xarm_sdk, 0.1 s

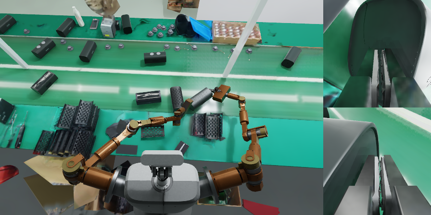R 760 -420 82, 56 72 -41, 79 -61 0, 0. L 606 -224 75, 58 -42 -70, 56 -42 72, 1. Camera -94 -7 1410, 46 1 -89, 0 -100 -1
right.set_servo_cartesian([759.8, -419.9, 82.0, 179.5, -65.9, 52.9])
right.set_gripper_position(4)
left.set_servo_cartesian([606.1, -224.0, 75.0, 134.3, -0.5, 53.2])
left.set_gripper_position(11)

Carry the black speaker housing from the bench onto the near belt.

right.set_servo_cartesian([762.2, -424.4, 82.9, 179.2, -65.8, 53.8])
right.set_gripper_position(13)
left.set_servo_cartesian([604.7, -215.9, 77.5, 134.6, -1.0, 53.9])
left.set_gripper_position(19)
